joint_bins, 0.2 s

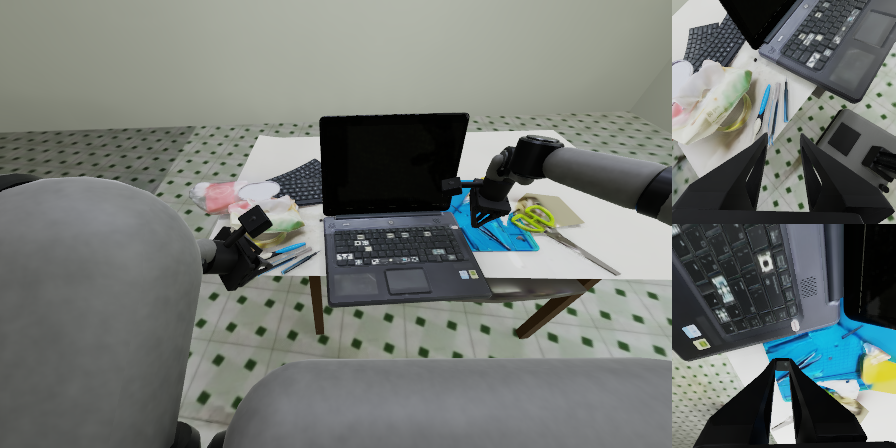R joints -48 52 -51 -93 -11 38 -72, 537 -288 73, 1 2 -100, 97 -23 0, 16. L joints -30 96 -59 -135 40 10 -7, 403 208 100, 50 -46 -73, -79 -60 -16, 39. Torso joints 600. Base. Camera 64 59 551, 70 0 -72, 0 -100 0

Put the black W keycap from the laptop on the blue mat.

134 129 134 137 128 115 130 26 128 128 128 128 128 128 128 112 128 128 128 128
